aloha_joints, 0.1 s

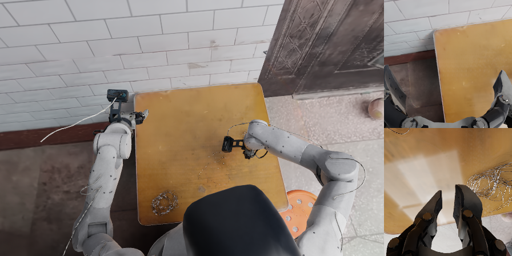R joints -11 -49 -19 -83 -20 -21 63, 442 -222 48, 4 0 -100, 94 -33 4, 15. L joints 62 -61 -78 -112 58 15 -76, 560 251 358, 81 -11 -58, -14 -99 0, 126. Camera 45 56 1300, 40 -3 -91, -10 -99 -2
[1.084, -1.070, -1.357, -1.949, 1.008, 0.257, -1.330, 1.00, -0.200, -0.855, -0.336, -1.442, -0.350, -0.362, 1.105, 0.12]

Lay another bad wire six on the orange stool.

[1.084, -1.070, -1.357, -1.949, 1.008, 0.257, -1.330, 1.00, -0.204, -0.856, -0.348, -1.544, -0.368, -0.325, 1.122, 0.12]
